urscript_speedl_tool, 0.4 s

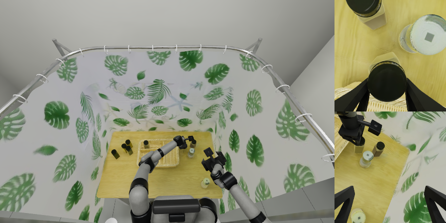R 273 854 355, -2 64 77, 86 -38 35, 89. L 144 1134 571, 33 94 7, 21 0 -98, 44. Camera 1265, 0 76 65, 100 1 0

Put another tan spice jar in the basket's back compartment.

speedl(in_tool([0.000, 0.000, 0.000, 0.00, 0.00, 0.00]), a=5) # right
rq_move(2) # right
speedl(in_tool([0.019, -0.010, -0.164, -0.02, 0.00, 0.06]), a=5) # left
rq_move(255) # left
